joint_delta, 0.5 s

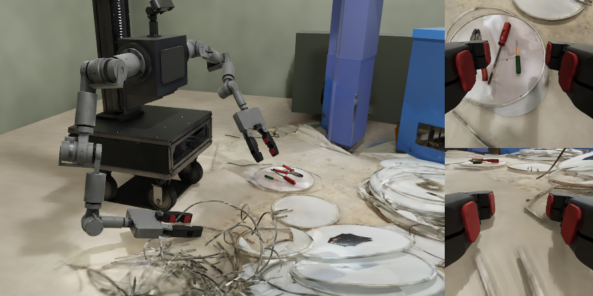R joints 96 -64 -39 8 -101 -88 14, 292 -261 25, 68 68 -28, 70 -71 -2, 106. L joints -93 -19 162 -123 22 36 -76, 467 360 146, 55 -28 -79, -49 -87 -3, 106. Camera 941 -1677 952, -32 88 -34, 94 34 0

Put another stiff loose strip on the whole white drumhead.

R515514522549471520467454 L484495529499527513477500
